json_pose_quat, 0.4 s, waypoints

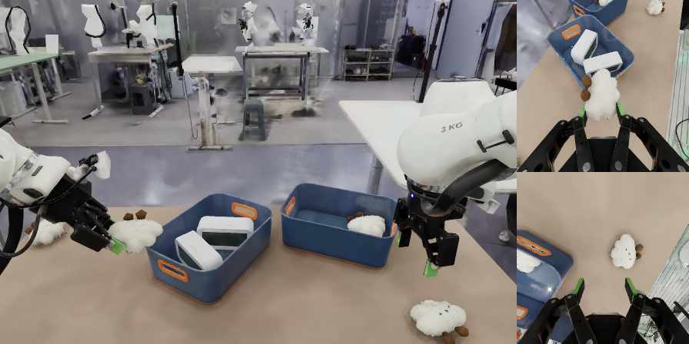R 452 -327 113, 0 0 -100, -98 -20 0, 78. L 479 253 142, 24 -57 -78, -92 -39 0, 56. Camera -81 -26 556, 90 0 -43, 0 -100 0
{"right": {"position": [0.452, -0.327, 0.113], "rotation": [0.002, -0.775, 0.632, 0.002], "gripper": 0.078}, "left": {"position": [0.479, 0.253, 0.142], "rotation": [0.182, 0.789, -0.519, 0.273], "gripper": 0.056}}

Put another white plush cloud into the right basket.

{"right": {"position": [0.387, -0.340, 0.095], "rotation": [-0.001, -0.764, 0.645, -0.003]}, "left": {"position": [0.529, 0.151, 0.166], "rotation": [0.153, 0.837, -0.440, 0.287], "gripper": 0.016}}
